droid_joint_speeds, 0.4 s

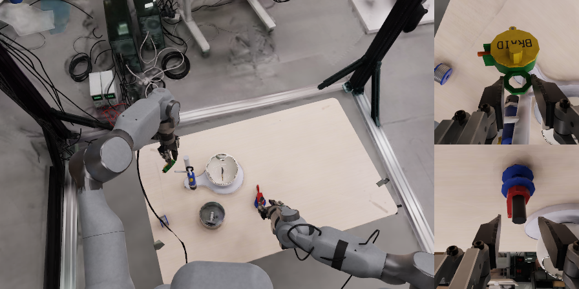R joints -2 25 -65 124 -80 20 -50, 433 -170 98, 56 18 -81, -30 95 -1, 40. L joints -41 -76 119 -52 126 13 -71, 558 192 144, -26 -9 -96, 87 -46 -19, 27. Camera 35 15 1315, 46 1 -89, 6 -100 2

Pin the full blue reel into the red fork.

[0.00, 0.00, 0.00, 0.00, 0.00, 0.00, 0.00, 0.58, 0.05, -0.14, -0.02, 0.15, 0.18, 0.43, 0.03, 1.00]
